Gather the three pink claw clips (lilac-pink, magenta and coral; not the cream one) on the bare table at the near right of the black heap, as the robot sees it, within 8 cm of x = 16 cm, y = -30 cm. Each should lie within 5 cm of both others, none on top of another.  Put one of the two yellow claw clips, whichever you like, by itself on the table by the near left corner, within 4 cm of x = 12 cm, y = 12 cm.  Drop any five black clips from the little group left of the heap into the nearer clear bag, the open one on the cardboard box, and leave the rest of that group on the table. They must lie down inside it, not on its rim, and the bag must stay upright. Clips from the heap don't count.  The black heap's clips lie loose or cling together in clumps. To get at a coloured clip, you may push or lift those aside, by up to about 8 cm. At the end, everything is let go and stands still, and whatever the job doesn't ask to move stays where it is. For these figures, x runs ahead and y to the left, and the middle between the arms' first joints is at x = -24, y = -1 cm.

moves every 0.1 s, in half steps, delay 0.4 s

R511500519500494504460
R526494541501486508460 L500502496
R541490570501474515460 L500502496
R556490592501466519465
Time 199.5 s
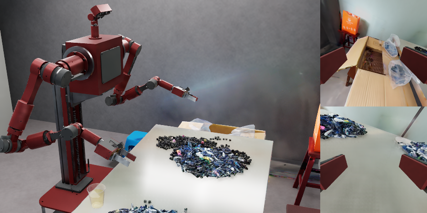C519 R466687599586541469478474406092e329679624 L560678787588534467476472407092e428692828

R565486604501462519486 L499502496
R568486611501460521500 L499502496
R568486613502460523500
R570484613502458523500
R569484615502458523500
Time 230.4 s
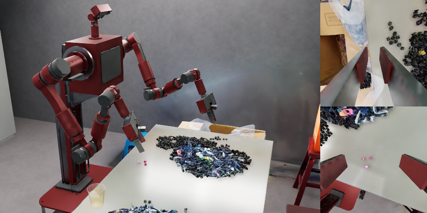C519 R478679621542591500498501400092e417684628 L579687713537591481456500410019e501660773

L526542473
L515530494
L504518499
hold
hold
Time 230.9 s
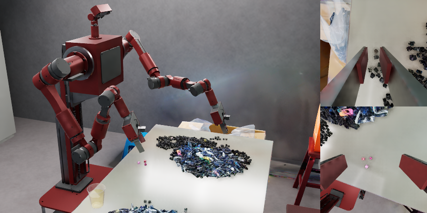C519 R478679621542591500498501400092e417684628 L592695695541591489473501404019e508639759

hold
L503506497
L504512492
L504508494
L502510495
L502514495
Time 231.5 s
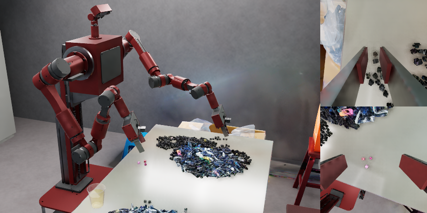C519 R478679621542591500498501400092e417684628 L593699694540591489473501404019e509636759

L501514497
L500512500
L500510500
L500508500
L500504500499500498488
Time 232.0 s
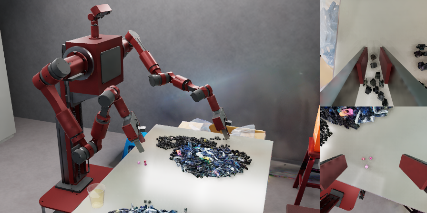C519 R478679621542591500498501400092e417684628 L594702692541591489473501404019e510633758

L500502500499500498488
hold
hold
hold
hold
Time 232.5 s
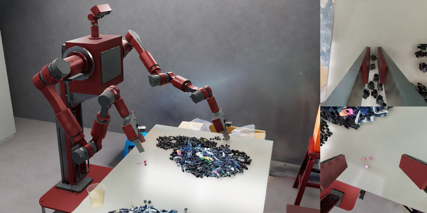C519 R478679621542591500498501400092e417684628 L594704692541590488473500404011e510634758

L500482500
L500462500
L492436512500506500490
L481416524500512500490
L456442559499518503490
L435468589499526503490
L427496600501526502490
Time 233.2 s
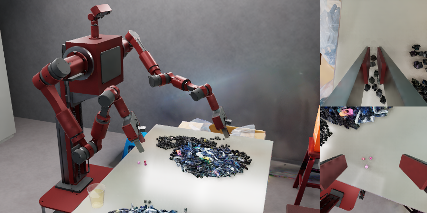C519 R478679621542591500498501400092e417684628 L593698692541590488472500404011e509637759

L427504600500526500490
L427512600500526500490
L427520600501526502490
L449554570501520502490
L471586541500514500490
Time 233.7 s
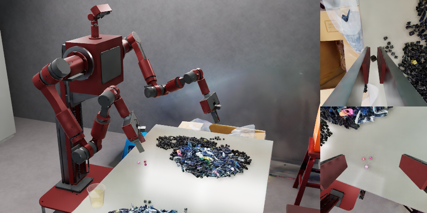C519 R478679621542591500498501400092e417684628 L580685712538590479452500412011e501658771

L484572519500508500490
L496552506
L500524500
L500504500
hold
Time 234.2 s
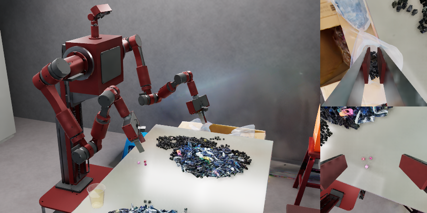C519 R478679621542591500498501400092e417684628 L566697731533590473436500423011e491676787

hold
L500500500500500500514
L500498500500500500511
L500478500
L500458500
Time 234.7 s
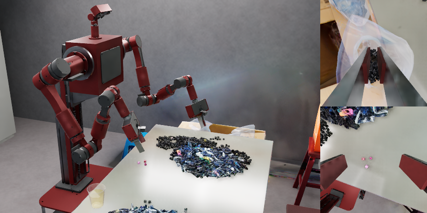C519 R478679621542591500498501400092e417684628 L566702731533590473436500423011e488678789

L515438473500492500500
L530426450500484500500
L547446420500478500500
L558472399500474500500
L562486393499474498500
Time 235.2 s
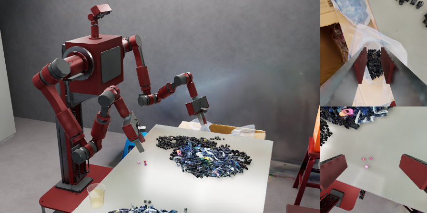C519 R478679621542591500498501400092e417684628 L566696730533591473437500423023e491675786

L565494394499472498500
L557522412500478500500
L549542432499486498500
L530546467500494500500
L515538490
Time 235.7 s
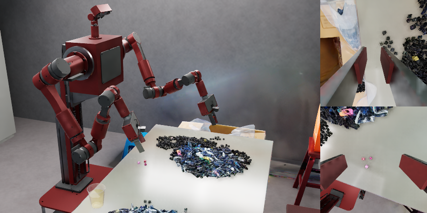C519 R478679621542591500498501400092e417684628 L580688706537591482456500410022e500657768

L507520495
L502504499
hold
hold
hold
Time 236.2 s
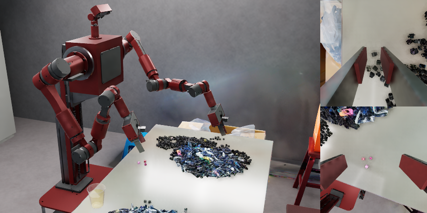C519 R478679621542591500498501400092e417684628 L589698694539591485464500407022e506644761

L503508497
L507514495
L505508496
L503508497
L503514497
L501516497
L500514500
